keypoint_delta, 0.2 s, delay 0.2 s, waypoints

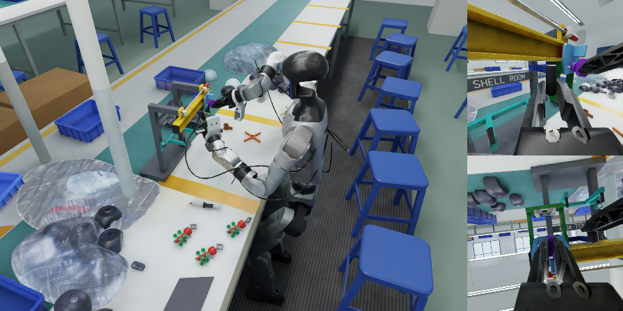R -77 643 1110, -85 48 23, -32 -13 -94, 7. L -121 660 1049, -42 -32 85, 89 2 45, 14. Camera 893, 0 63 78, 100 0 0

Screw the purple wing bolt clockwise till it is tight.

R508513527477482436485465457 L499500499487501493512501506
